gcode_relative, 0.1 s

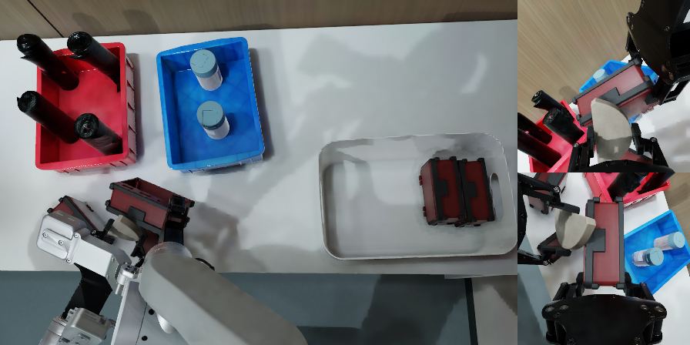R 548 -2 213, 48 26 -84, 86 -31 40, 46. L 526 76 190, 92 -32 -22, -38 -81 -44, 46. Camera 459 -194 861, 25 10 -96, 4 -100 -9

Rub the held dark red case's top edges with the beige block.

T1 G91 G1 X0.0 Y0.0 Z0.0 A0.0 B0.0 C0.0 S0.2
T2 G91 G1 X5.6 Y13.2 Z-0.9 A0.2 B0.4 C0.6 S41.4
